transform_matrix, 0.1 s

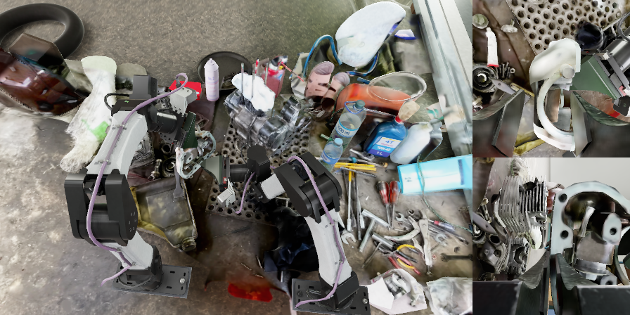R 337 157 209, -13 99 -6, -1 5 100, 6. L 369 195 298, 43 -55 -71, -56 -78 27, 54. Camera -118 21 1012, 52 3 -85, 10 -99 2
right matrix: -0.992 -0.013 -0.128 0.337 -0.129 0.054 0.990 0.157 -0.006 0.998 -0.055 0.209; gripper: 0.006
left matrix: 0.704 -0.562 0.433 0.369 -0.283 -0.782 -0.555 0.195 0.651 0.268 -0.710 0.298; gripper: 0.054

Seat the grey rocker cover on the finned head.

right gripper: 0.000
left matrix: 0.725 -0.543 0.423 0.368 -0.290 -0.799 -0.528 0.194 0.624 0.260 -0.737 0.278
